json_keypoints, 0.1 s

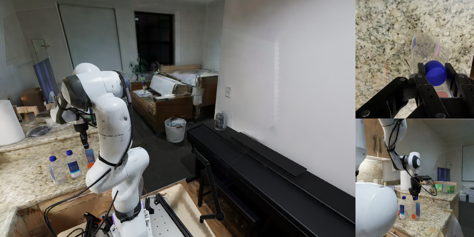R 473 139 172, 1 0 -100, -100 0 -1, 32. Camera -576 45 757, 80 -43 -41, -47 -88 0
{"arm": {"points": [471.9, 138.6, 292.3, 499.0, 138.8, 172.6, 447.0, 138.6, 172.1]}}

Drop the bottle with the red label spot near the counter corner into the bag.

{"arm": {"points": [471.3, 138.6, 324.2, 481.5, 138.9, 204.2, 461.5, 138.8, 204.2]}}
